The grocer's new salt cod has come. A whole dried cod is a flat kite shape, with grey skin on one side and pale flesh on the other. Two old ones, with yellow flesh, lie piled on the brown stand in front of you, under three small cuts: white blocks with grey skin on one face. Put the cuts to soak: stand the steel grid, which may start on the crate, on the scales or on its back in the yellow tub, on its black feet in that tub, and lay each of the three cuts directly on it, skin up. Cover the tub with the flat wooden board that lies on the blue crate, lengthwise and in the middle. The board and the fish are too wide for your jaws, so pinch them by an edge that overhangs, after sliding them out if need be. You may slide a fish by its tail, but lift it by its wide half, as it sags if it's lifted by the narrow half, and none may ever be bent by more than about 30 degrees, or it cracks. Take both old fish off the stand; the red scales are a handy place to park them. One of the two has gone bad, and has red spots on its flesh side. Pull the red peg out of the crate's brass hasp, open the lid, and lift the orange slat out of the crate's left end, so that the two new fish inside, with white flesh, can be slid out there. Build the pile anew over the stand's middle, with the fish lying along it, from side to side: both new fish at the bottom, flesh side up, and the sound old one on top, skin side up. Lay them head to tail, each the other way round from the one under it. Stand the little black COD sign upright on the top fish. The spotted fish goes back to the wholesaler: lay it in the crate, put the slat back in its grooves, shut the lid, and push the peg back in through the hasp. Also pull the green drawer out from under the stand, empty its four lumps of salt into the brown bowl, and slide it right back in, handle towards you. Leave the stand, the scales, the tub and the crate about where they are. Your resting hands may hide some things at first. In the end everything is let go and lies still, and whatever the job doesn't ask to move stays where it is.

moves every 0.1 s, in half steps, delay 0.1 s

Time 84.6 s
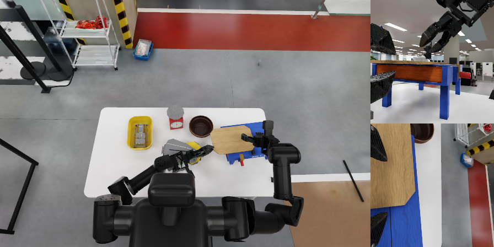C560 R603801406480570568598513515082e609758285 L552811387591499541501600499030e429781309

L513500502
L506502501
L503500504498500500470
L502498502500500500470
L500498500500500500479
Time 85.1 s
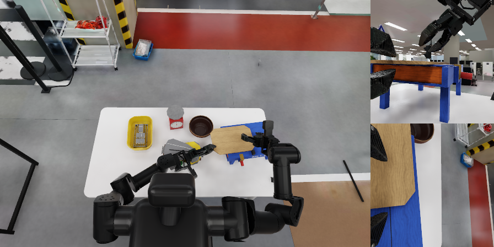C560 R603801406480570568598513515082e609758285 L554810387592499540501600500006e431780312

L500500500500500500495
L500500500500500500495
L500500500500500500495
L500470500
L500440500
L500448502
L502472502
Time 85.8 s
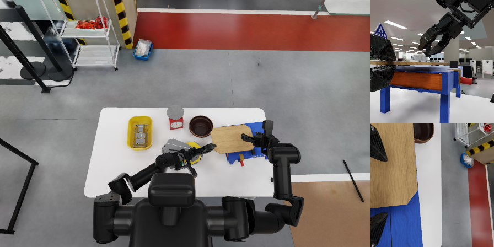C560 R603801406480570568598513515082e609758285 L554804387592500540500600500006e429780312

L500494500
L500494500
L500494500
L502494500
L500496500
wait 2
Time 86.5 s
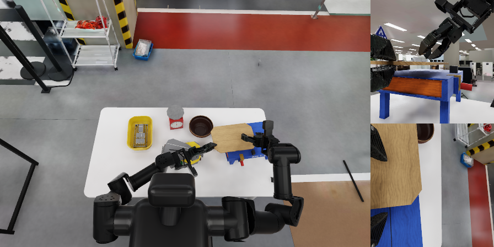C560 R603801406480570568598513515082e608758284 L554803387592500540500600500006e428780311

hold
hold
R489498478508502498482 L473502507500492500495
R477496458516502497482 L446504515500486500495
R471500438516500499461 L429508514498480502495
R475500434514500499469 L429504510498478500495
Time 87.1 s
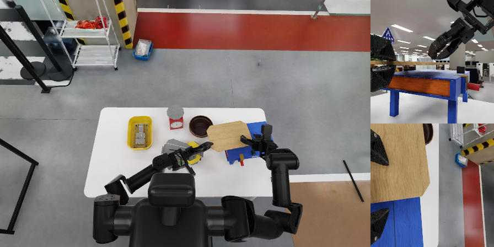C560 R600800401481566573598511516067e607761276 L547804390589500546500600500006e424781308

R479498433514502497479 L429500504500478500495
R487502456510502498492 L457502500500488500495
R489504455508502498491 L457500498500486500495
R489498445508502498493 L441496500500480500495
R484502430508500498494 L426502496498476500495
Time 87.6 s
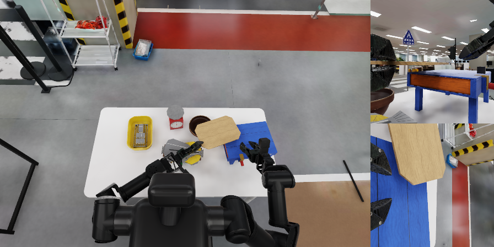C560 R596800389483558580599507516039e601765257 L532803391580500560500600500006e415783298

R493502454 L456502494500486500495
R495508454504502499500 L456500492500484500495
R495504446510502498500 L438496496500478500495
R490512429508502500500 L427500494498476500495e472500453
R495512452 L458502494498486500495
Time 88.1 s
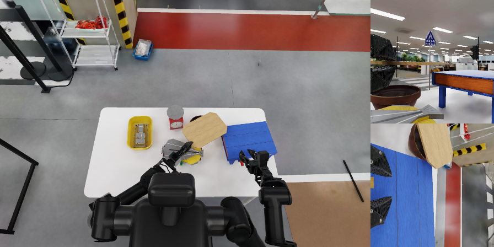C560 R593800374484552584599504516035e592764238 L514803391565500576500600499006e409784286

R502520457504502499500 L458500494500486500495
R504524450509502496500 L440498496500480500495
R499542433508502498500 L425500494500474500495
R497530456 L458500494500486500495
R504536460502502502500 L460500494500486500495
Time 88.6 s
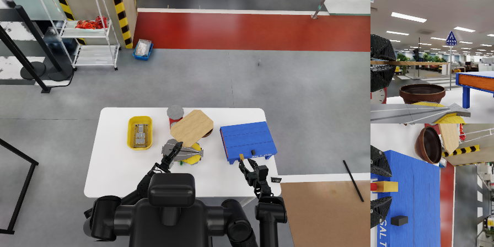C560 R593805364486547587599501516035e583760225 L502803390553500585501600499006e406784278

R508538458508502498500 L438496496500478502495
R509558443506504501500 L425498494500474500495
R503538463e494480479 L458502494498486500495
R503518485e517478493 L458500494500486500495
R500504498 L440496496500480500495
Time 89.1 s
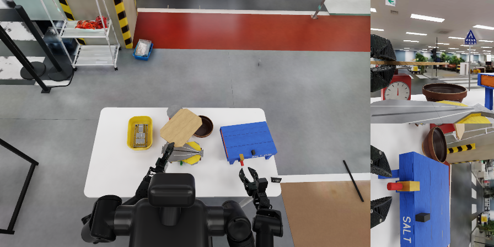C560 R594812355487542590599500514035e578757218 L487802389538500593501600500006e405784270

L425498494500474500495
L458498496500486502495
Re516488499 L458498496500486500495
Re518486500 L440496496500480500495
L425498494500474500495
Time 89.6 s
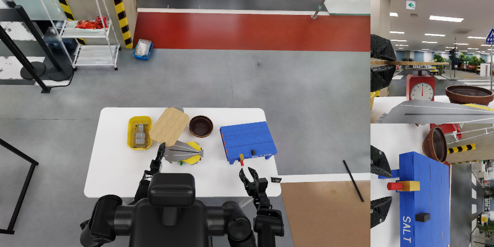C560 R594813355487542590599500514035e580755218 L472802389520500598501600499006e405784265

L458498496500486500495
L459498498500484500495
L440498498500478502495
L430502496500476502495
Re515490501 L432516497500472500495
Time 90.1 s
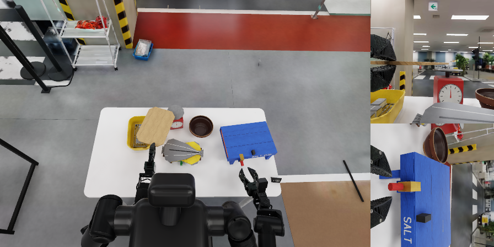C560 R594813355487542590599500514035e581754218 L457802388502501600500600499006e409784260

Re515488501 L433526499500468500495
L453526497498476500495
L471542500500480502495
L480560504500478502495
L483572505498476500495
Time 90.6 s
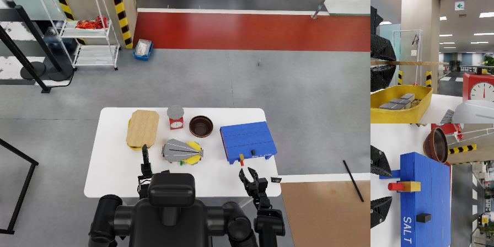C560 R594813355487542590599500514035e583753218 L446809388481500598501600500006e417787259

L487566507500480502495
L491572508498486502495e543510534
L495558505498490502495e521506535
L501536506
L507530505
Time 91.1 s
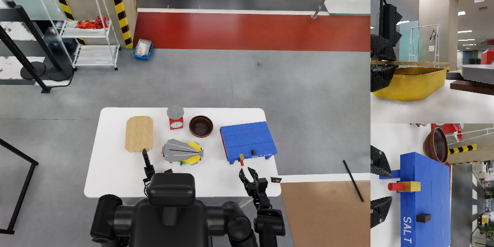C560 R594813355487542590599500514035e583753218 L443825388467501595501600500006e429790265

L502524502498502500517
L498508502500500500517e492500510
L502500502500500500514e492500510
L504498501500502502506
L504502499
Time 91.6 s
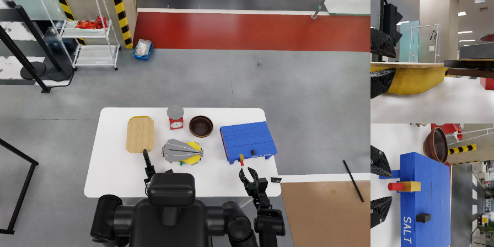C560 R594813355487542590599500514035e583753218 L443828389467500595501600500021e430790267

hold
L500504500
hold
L511502471
L520500445
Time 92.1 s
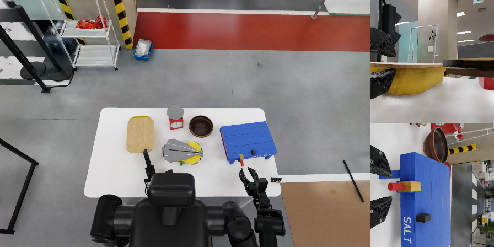C560 R594813355487542590599500514035e583753218 L444828387468500595500600500021e430790266

L518498456498500498478
L507492484500500498478
L498488511502500500485e478502523
L494496520e476502533
L498490529
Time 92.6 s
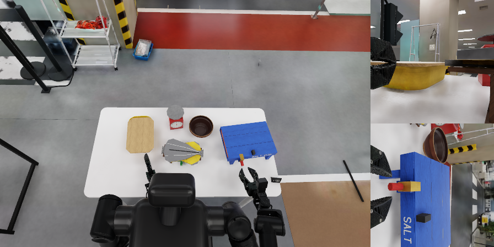C560 R594813355487542590599500514035e583753218 L445828383467501594501600499000e428790264

L497494525
L493498524
L489498527
L495494487500504500500e469496500
L502488449500508500500e454490472
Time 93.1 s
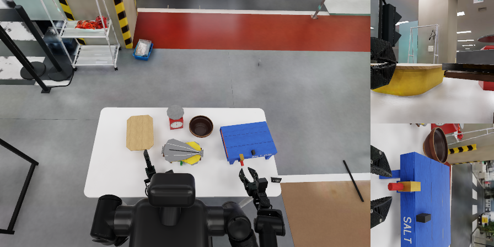C560 R594813355487542590599500514035e583753218 L443827387468500595501600500000e423789268

L511492451500508500500
L484480473500516500500
L455464489500528500500
L456470492500522502500
L460468494500520500500
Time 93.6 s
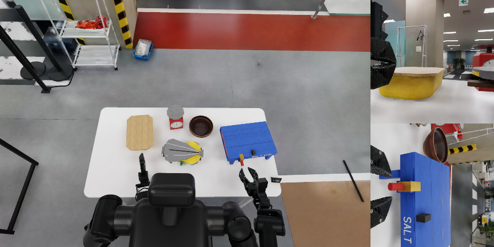C560 R594813355487542590599500514035e583753218 L439822380482501598500600499000e407784262

L456464494500528498500
Re508494500 L455470497502520502500
Re508494500 L457466498502520500500
L458464496500524498500
L449460498501520504500
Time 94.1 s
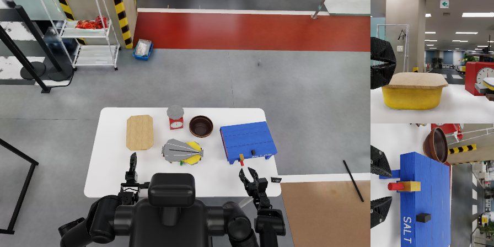C560 R594813355487542590599500514035e584752218 L427814379504501600501600499000e384769260

L465466497500512502500
L473472499
L480474500
L484480499
L487482498
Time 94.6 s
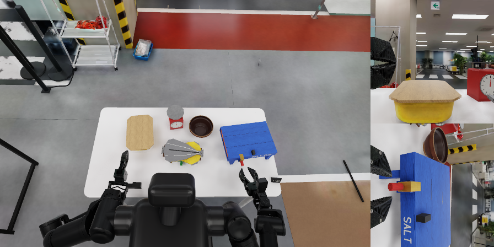C560 R594813355487542590599500514035e584752218 L420808379509501600500600499000e373756261

L490486500502502498500
L492486500
L490488500
L490488500
L492490500500502500500
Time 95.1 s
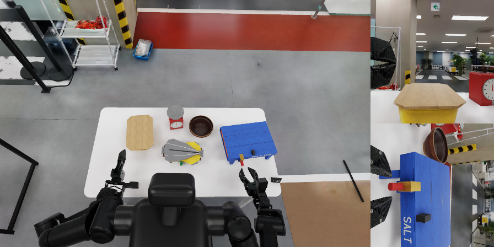C560 R594813355487542590599500514035e584752218 L417805379510500600501600500000e371752262

L498492498
L502496500
hold
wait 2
R495508517
R493516534
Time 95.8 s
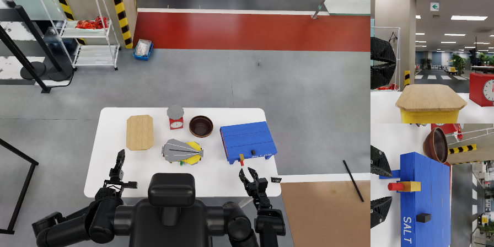C560 R594814356487543590599500514035e584753220 L416804379511500599500600499000e370751262

R490518543
R492516542
R495510525
R498502511
R499502506
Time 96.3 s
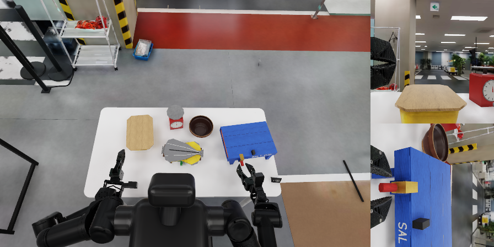C560 R592817363487542590599500514035e586758225 L416804379511500599501600500000e370751262

R500502508
R499500506500498500465
R500500502500498498465
R500500500500500500475
R498500500500500500485
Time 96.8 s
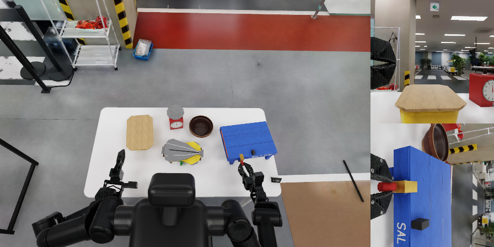C560 R592817364487542590599499515016e587758225 L416804379511500599501600500000e370751262

R498500500500500500485
R498500500500500500485
R501500484
R502500471
R504500469
R502500481
R503500485
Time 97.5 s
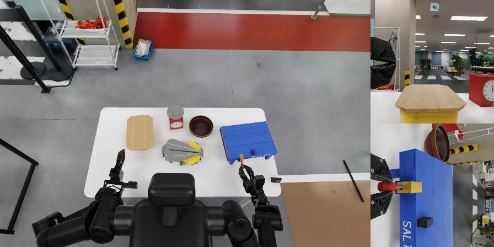C560 R593817359487542590599500515016e585756222 L416804379511500599501600500000e370751262

R503498483
R505498483
R505498485
R505498485
R505498485
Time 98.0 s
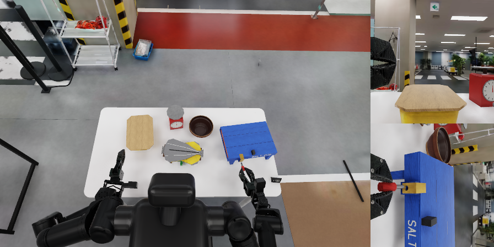C560 R593817356486542590599500515016e584755220 L416804379511500599501600500000e370751262

R506498489
R505496495
R504496499
R504496499
R502498500
R502498500
R502498502
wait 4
R502520498492500500490
R502542498483500497490
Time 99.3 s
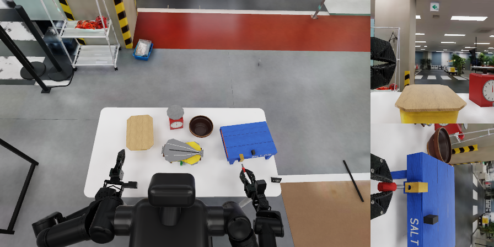C560 R594819353487544589599500514016e584754220 L416804379511500599501600500000e370751262

R500560498479500496490
R496568499475500497490
R496552499481500498490
R496550503483498497490
R500564498479500496490
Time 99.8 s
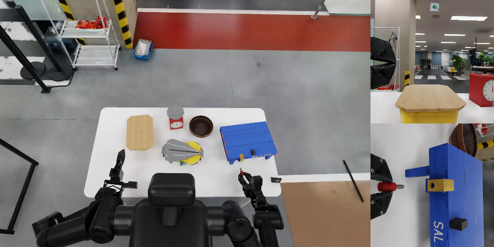C560 R594833352489560579599499514016e589755224 L416804379511500599501600500000e370751262

R498548500483500497490
R495528503494498499490
R498524500
R498518498498500500519
R498508498498500502519
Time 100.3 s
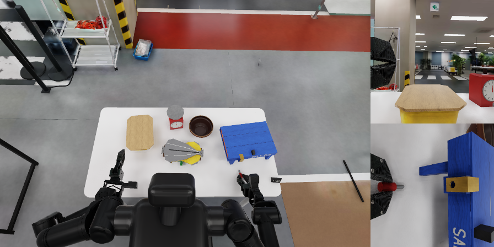C560 R595842352490566574599499514017e591758228 L416804379511500599501600500000e370751262

R498502500500500502517
R500502500500500500508
hold
hold
hold
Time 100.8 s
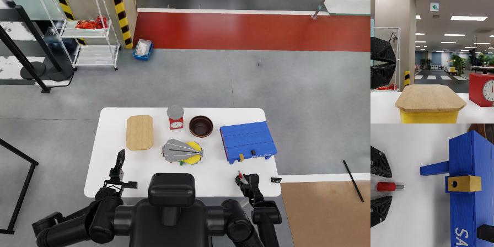C560 R594842352490566574599500514033e591757228 L416804379511500599501600500000e370751262

hold
R500460490
R502420479
R507436486
R507480493
R501502496
hold
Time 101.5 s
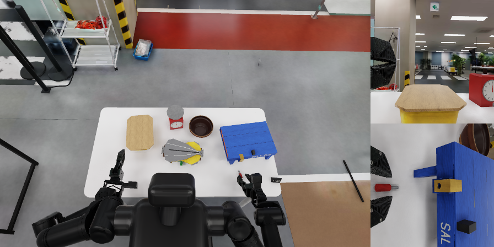C560 R595832350490566574599499514033e591753224 L416804379511500599501600500000e370751262

hold
R507490505509500502500
R515478513517500503500
R526470517523500504500
R529460523529500504500
R533458524531502504500
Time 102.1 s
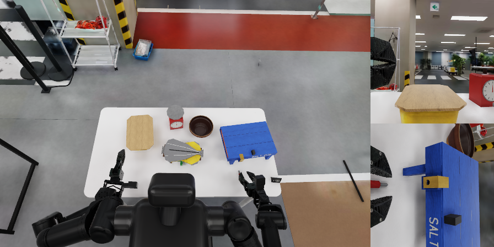C560 R598825354487552584599500516033e588755223 L416804379511500599501600500000e370751262

R533458524531502504500
R534458526532502506500
R534458528532502506500
R534458528534502506500
R532458528534502506500
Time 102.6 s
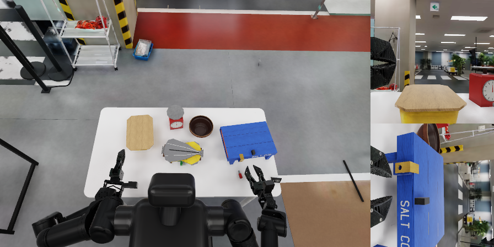C560 R605813361485525596599500515033e583762227 L416804379511500599501600500000e370751262

R530460527532502506500
R528458529532500506500
R518476519519500502500
R508494509
hold
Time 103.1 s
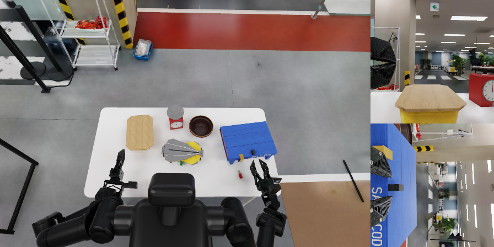C560 R610806366485505599599500515033e581770234 L416804379511500599501600500000e370751262

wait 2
R498502513
R496502523
R495502536
R494500542
R492500542
